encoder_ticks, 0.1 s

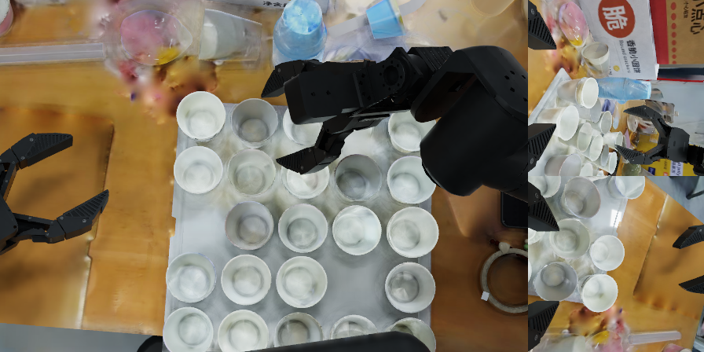R joints -35 -45 44 -129 -4 56 67, 389 -32 125, 3 57 -82, 99 8 9, 83. L joints 15 23 22 -112 10 17 -78, 375 216 116, 41 -85 -34, -89 -45 5, 86. Camera 155 19 1060, 18 -3 -98, -15 -99 0
1651,1540,2553,584,2007,2686,2805,83,2222,2308,2298,769,2159,2243,1165,86

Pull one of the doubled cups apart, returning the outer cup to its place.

1579,1584,2618,657,2031,2640,2851,82,2210,2314,2282,797,2167,2207,1139,86
